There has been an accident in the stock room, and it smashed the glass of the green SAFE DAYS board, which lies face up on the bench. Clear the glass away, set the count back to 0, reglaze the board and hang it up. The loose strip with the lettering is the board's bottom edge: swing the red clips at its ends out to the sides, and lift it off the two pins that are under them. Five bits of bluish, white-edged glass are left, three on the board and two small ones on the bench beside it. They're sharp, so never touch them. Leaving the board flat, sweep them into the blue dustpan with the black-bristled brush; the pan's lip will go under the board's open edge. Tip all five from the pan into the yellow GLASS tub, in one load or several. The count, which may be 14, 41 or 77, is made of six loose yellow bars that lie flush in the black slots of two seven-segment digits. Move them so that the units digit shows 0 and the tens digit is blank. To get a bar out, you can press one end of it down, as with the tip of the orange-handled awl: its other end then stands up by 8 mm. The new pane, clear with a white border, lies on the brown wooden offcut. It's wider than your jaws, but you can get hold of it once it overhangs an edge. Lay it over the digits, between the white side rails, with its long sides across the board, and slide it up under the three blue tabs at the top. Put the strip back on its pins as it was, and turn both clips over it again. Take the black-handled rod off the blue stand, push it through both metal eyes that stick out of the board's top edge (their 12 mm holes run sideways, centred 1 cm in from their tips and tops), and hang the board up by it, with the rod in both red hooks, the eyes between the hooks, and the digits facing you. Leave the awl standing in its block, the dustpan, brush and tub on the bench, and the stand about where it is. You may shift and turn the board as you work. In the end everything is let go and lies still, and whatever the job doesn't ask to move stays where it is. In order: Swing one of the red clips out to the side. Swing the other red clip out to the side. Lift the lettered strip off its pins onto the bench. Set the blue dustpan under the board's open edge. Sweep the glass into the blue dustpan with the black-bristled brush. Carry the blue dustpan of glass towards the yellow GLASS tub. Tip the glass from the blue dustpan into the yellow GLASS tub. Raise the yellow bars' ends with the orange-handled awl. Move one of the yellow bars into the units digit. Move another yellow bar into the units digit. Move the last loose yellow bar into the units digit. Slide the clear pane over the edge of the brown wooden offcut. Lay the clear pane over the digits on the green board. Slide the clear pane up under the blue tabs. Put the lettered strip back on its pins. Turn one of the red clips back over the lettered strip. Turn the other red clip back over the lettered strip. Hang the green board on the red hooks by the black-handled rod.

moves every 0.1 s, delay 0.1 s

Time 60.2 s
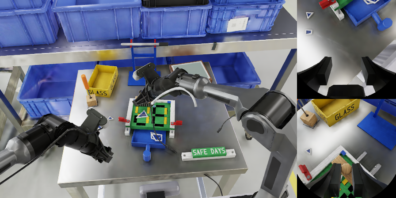C549 R494663396458576549424501435018 L464668344525591532422499563056

R504499502
R504499502
R504499502
R503499502
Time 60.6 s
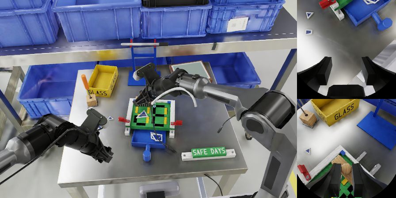C549 R494663396458576549424501435018 L464668344525591532422499563056

R502498502
R501497501
R501498500
R500498500
hold
R500498500
R500498500
R500498500
hold
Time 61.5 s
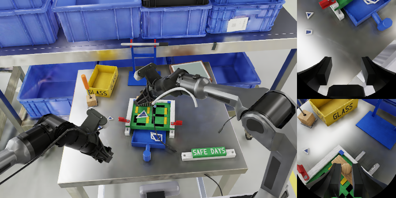C549 R495664396458576550424501435018 L464668344525591532422499563056

hold
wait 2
R500512499499499499490
R501524498498499498490
R501528498
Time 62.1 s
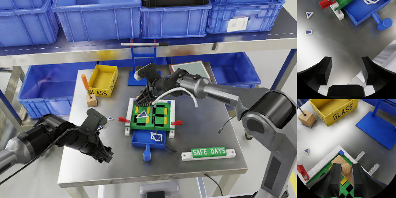C549 R495664396458576550424501435018 L464668344525591532422499563056

R501530499
R499520488
R496511477499499499490
R497514466497499498490
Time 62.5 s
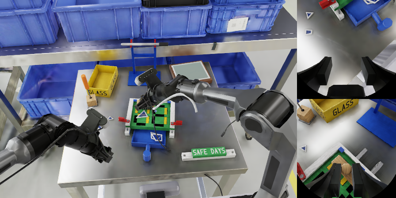C549 R495668395458575551424501435018 L464668344525591532422499563056

R497516459496499497490
R498517458496500496490
R500519458496500496490
R503521459496501495490
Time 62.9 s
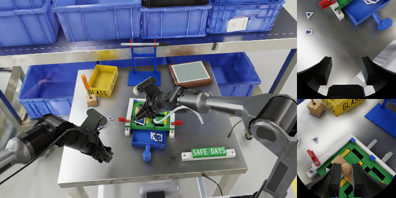C549 R494668385457575551425502434018 L464668344525591532422499563056

R506522459495502493490
R505512468495502493490
R506502476496503494490
R511490491497502494490
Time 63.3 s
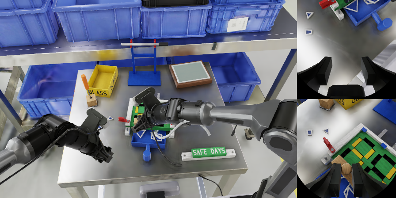C549 R494668374458576550425502434018 L464668344525591532422499563056

R514478502497503496490
R523483513498501497490
R533492519497500497490
R538502521497500497490
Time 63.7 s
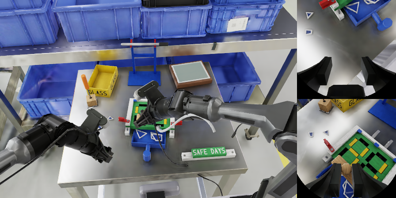C549 R498661375459576550424501435018 L464668344525591532422499563056

R539505520496499497490 L509499500502502499500
R538507519496499497490 L517499500504504498500
R537506519496499498490 L523498502506505497500
R525507511496499498490 L516498504505503498500
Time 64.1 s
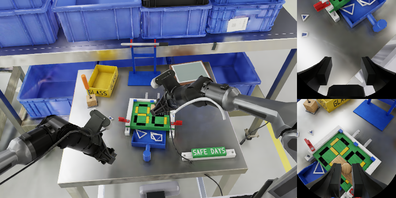C549 R510658383459577549424501435018 L468668343528590532424500565056

R522504511497499499490 L523497504506504496500
R524500513 L532496502507505494500
R528496518498499501490 L541495502509507493500
R518497513 L530495503508505495500
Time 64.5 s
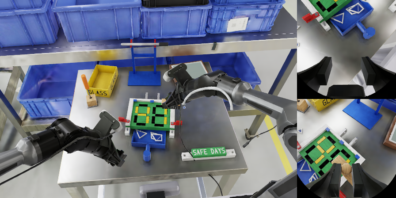C549 R519657389460577549424501436018 L476668342534588535428500569056

R512497509499499501490 L531493504508505494500
R510498507499499501490 L536490503509506492500
R512497509499499501490 L544488503510507491500
R509498507 L537486504509506491500
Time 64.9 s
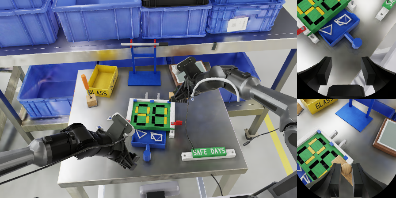C549 R525654394459576551424502435018 L487669342540584537432500573056

R502501503 L531494505508505493500
R497504499497500501490 L528500506507504494500
R496506498497500501490 L522507509505503495500
R496506498496500502490 L515509510504502496500
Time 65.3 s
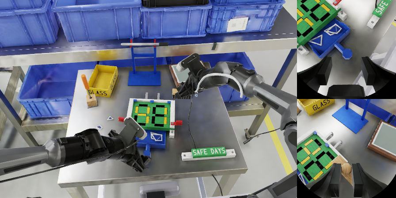C549 R528653396459575552424503435018 L496672342545581539435499576056

R495506498496499501490 L509507509503501497500
R495507498496499501490 L506504509503500498500
R496506498497500501490 L505502508503500498500
R497506499 L504501507503500498500
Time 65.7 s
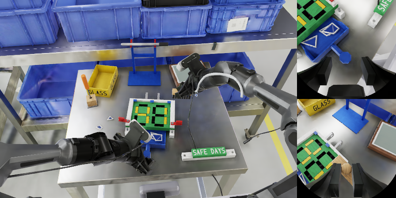C549 R528652395458575551424503435018 L498677343544581538435500576056

R497505499 L504500507503500498500
R498504499 L504499506502500498500
R499502499 L504499506502501498500
L504498506503501498500
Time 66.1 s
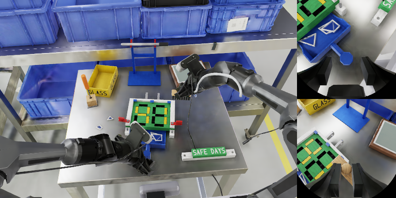C549 R527654395458576550424501435018 L498681344543582538434499575056

L504495506503501498500
L504493505503500497500
L504491505503501497500
L504490505503501497500
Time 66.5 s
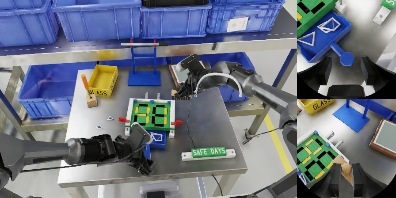C549 R527654395458576550424501435018 L498682345542583538434500575056

L504490504504502497500
L504489505503501497500
L503490504503501497500
L502492503502501498500
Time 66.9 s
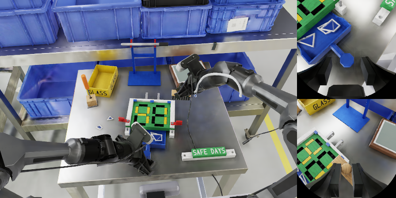C549 R527654395458576550424501435018 L498682345543582538434499576056

L502493502
L501496501
L501497501
L501498501
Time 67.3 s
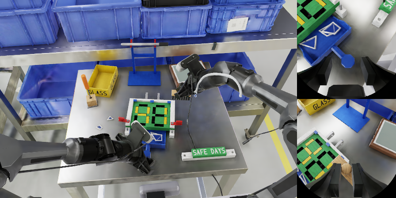C549 R527654395458576550424501435018 L498681345544581539435498576056

hold
hold
hold
hold
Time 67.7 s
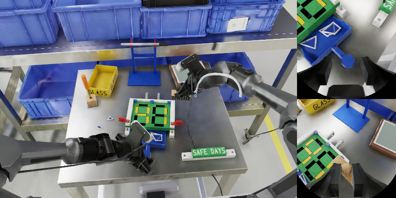C549 R527654395458576550424501435018 L498680345544581539435499576056

hold
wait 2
L500500500500500500460
L500500500500500500460
L500500500500500500460
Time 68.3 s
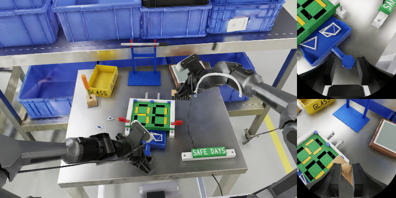C549 R527654395458576550424501435018 L498680346544581539435499576024

L500500500500500500477
L500500500501500500477
L500500500501500500477
L499502490500501501490
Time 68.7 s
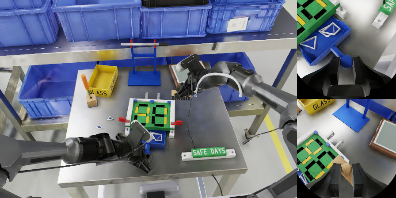C549 R527654395458576550424501435018 L498680346544581539434499575024

L497504480500502502490
L493506475500502504490
L489508475500501505490
L485506475505499506490
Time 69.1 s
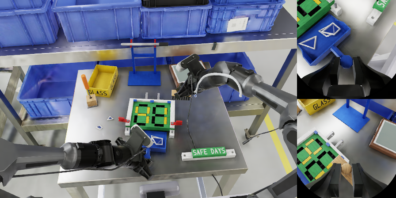C549 R527654395458576550424501435018 L499680341544581539435499576024

L481504474510498506490
L474504482510498506490
L469503492509499505490
L464504500505501504490
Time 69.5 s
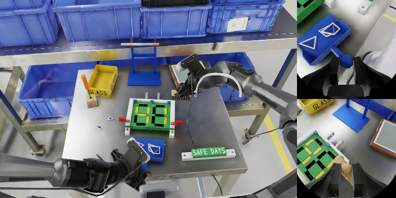C549 R527654395458576550424501435018 L496680331544579543435494576024

L461506503501502504490
L461506506500504503490
L463505505499504502490
L464507503498504503490
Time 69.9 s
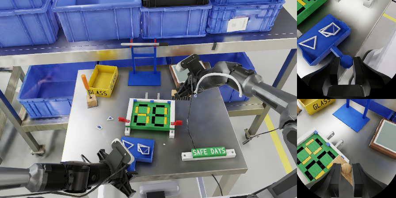C549 R527654395458576550424501435018 L485679331546578543437495578024

L473507501498503504490
L474508500497503504490
L480508499497503503490
L478509497496504502490
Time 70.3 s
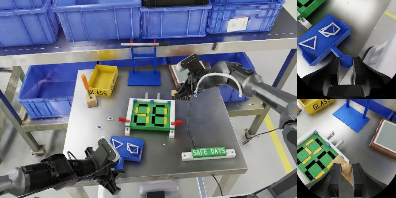C549 R527654395458576550424501435018 L475679332546579540439495579024

L484508495495503500490
L480507493494504499490
L478504493493505496490
L477501492493507494490
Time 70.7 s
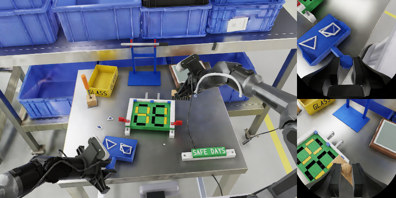C549 R527654395458576550424501435018 L469679332548579538441498580024

L480496494494509491490
L483492495495509488490
L482493497497509490490
L485493498499508491490
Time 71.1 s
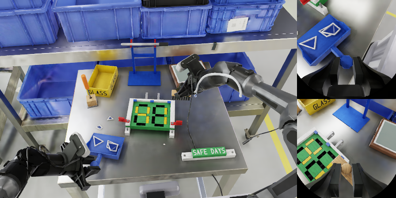C549 R527654395458576550424501435018 L457677335551577538444497583024

L490494496498507492490
L497498497495506493490
L503501498493505494490
L507502498491504494490
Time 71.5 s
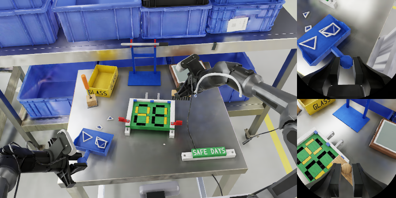C549 R527654395458576550424501435018 L447677337548578539447490584024

L508503498491503494490
L510503497491502493490
L513504497492502492490
L515504497492502492490
